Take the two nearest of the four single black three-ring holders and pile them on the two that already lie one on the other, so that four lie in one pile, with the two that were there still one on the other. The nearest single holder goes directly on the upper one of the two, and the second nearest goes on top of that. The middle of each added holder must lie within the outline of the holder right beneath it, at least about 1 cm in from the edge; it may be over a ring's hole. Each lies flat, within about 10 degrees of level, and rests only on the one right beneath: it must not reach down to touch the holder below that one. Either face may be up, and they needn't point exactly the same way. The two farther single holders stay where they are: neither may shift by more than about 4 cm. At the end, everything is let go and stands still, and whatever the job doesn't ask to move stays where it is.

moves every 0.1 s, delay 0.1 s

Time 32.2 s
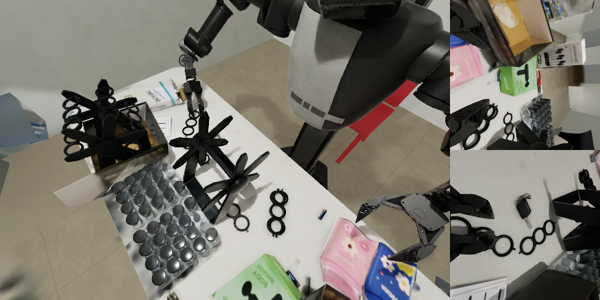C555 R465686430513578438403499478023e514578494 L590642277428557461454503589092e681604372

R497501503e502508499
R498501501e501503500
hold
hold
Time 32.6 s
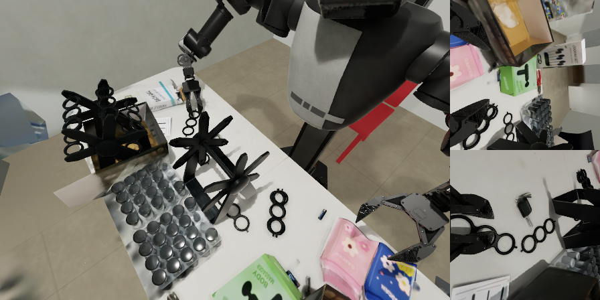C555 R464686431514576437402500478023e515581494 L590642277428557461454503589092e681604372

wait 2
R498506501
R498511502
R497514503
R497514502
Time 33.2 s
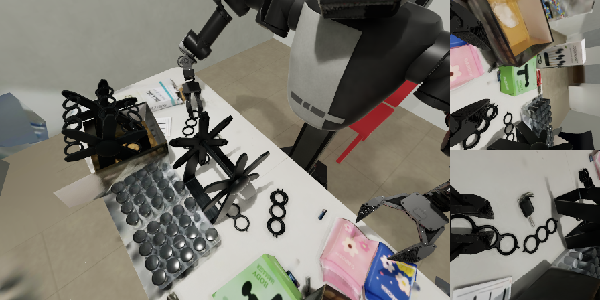C555 R464689432514576437402500478023e514582493 L590642277428557461454503589092e681604372

R497513502
R498511501
R498511500
R499509500
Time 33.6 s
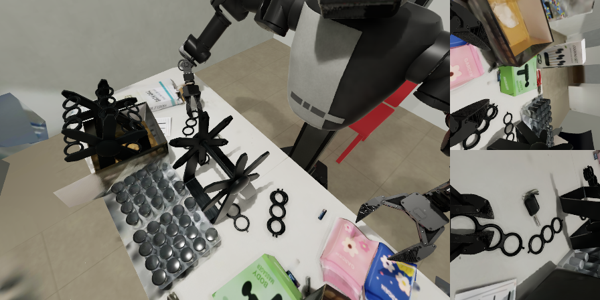C555 R463694432514577437402500478023e512586491 L590642277428557461454503589092e681604372

R500506500
R500502500500500500495
R500501500500500499495
hold
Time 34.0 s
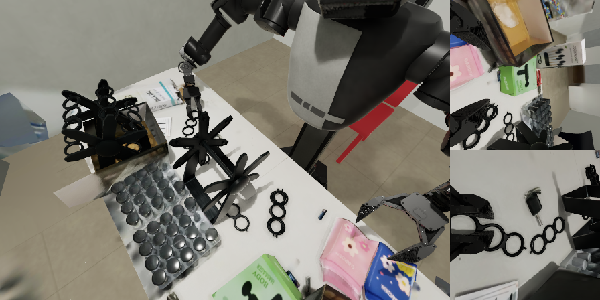C555 R463696432514576437402500478022e512588490 L590642277428557461454503589092e681604372

hold
hold
hold
hold
R501500501501500500481
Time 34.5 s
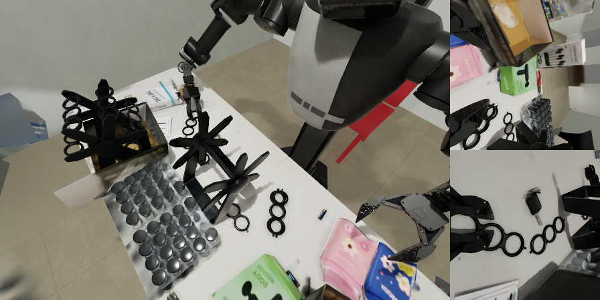C555 R463696432514576437402500478020e512588490 L590642277428557461454503589092e681604372

R501500501501500500481
R501500501500500500488
R500501500500500500495
R500501500500500500495
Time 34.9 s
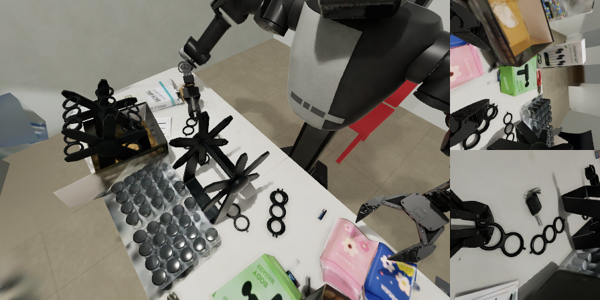C555 R463696432514576437402500478006e512588490 L590642277428557461454503589092e681604372

R500500500500500500495
R500495500
R500490500
R499487500
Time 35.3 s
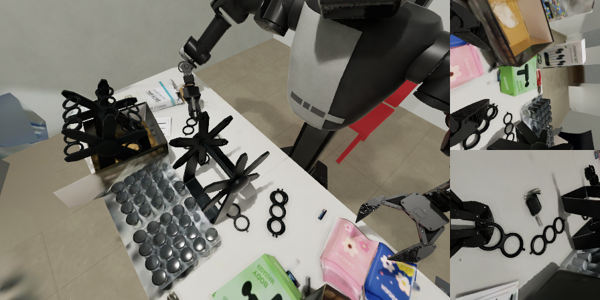C555 R463695433515577437402501479006e512587490 L590642277428557461454503589092e681604372

R499486498
R502485498
R504484498
R504486498
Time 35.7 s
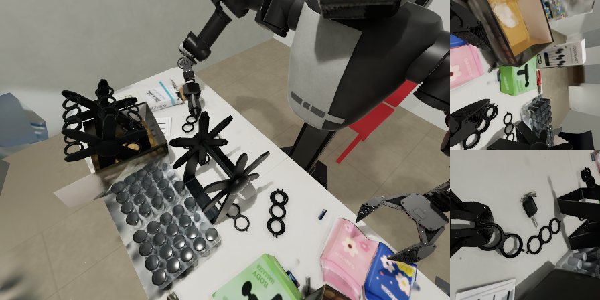C555 R464691433515577438402501478005e513583492 L590642277428557461454503589092e681604372

R505488498
R507487498
R508486499
R506489499
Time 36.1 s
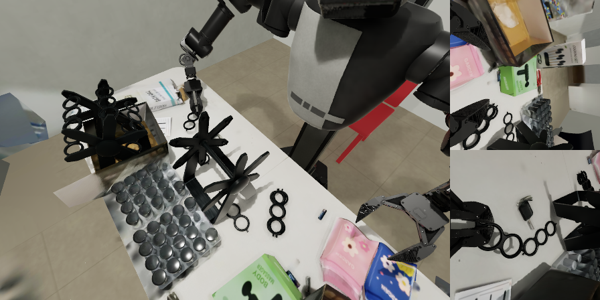C555 R467686432514577437402501479005e516579495 L590642277428557461454503589092e681604372

R502494498
R500497498
R499498498
R499498498
